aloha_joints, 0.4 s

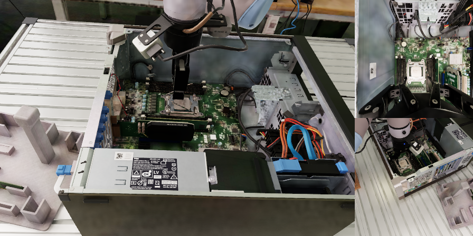R joints 55 -105 140 -125 -88 56, 335 -63 85, 0 0 -100, 100 0 0, 64. Camera 810 -105 492, -67 7 -73, 2 100 8
[0.966, -1.841, 2.438, -2.176, -1.544, 0.974, 0.74]

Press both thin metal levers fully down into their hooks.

[0.979, -1.842, 2.441, -2.179, -1.546, 0.987, 0.73]
